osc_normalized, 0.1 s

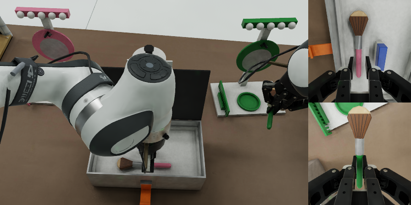R 478 -295 141, 4 11 -99, -26 -96 -12, 12. L 320 33 98, 1 0 -100, 100 6 1, 24. Camera 36 4 733, 59 4 -81, 9 -100 1

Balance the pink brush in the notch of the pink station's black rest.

[0.055, -0.065, -0.025, 0.005, 0.000, 0.072, 0.99, -0.002, 0.006, -0.003, 0.007, 0.011, 0.001, 0.45]
